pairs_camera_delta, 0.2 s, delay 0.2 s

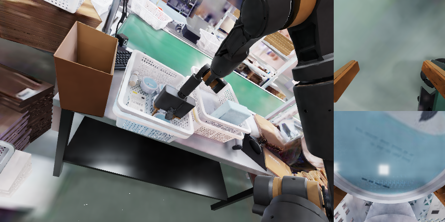R -23 27 705, -54 59 60, -84 -38 -38, 72. L -694 707 207, -59 46 66, 66 -19 72, 72. Base. Head -49 54. Camera 509, 48 -64 -60

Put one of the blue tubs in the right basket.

R: position x=+0 y=-1 z=+0 rotation rx=+0.4 ry=+0.1 rz=+0.1 grip=-13 | L: position x=+0 y=+0 z=+0 | base forward=+0 left=+0 turn_left=+0.0 | head pan=+0.1 tilt=+0.0
